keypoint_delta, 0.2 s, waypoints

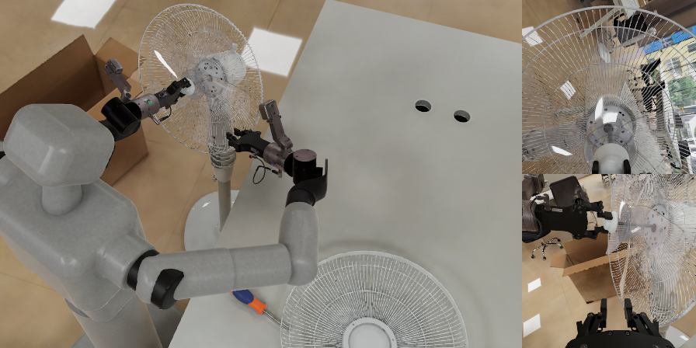R -72 1323 1050, -71 28 65, 70 26 66, 22. L -221 1293 1189, 50 42 76, 50 -85 14, 32. Camera 1505, 0 82 57, 100 0 0

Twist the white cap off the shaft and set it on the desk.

R500500500503501503497499497 L496497494484526495517471504
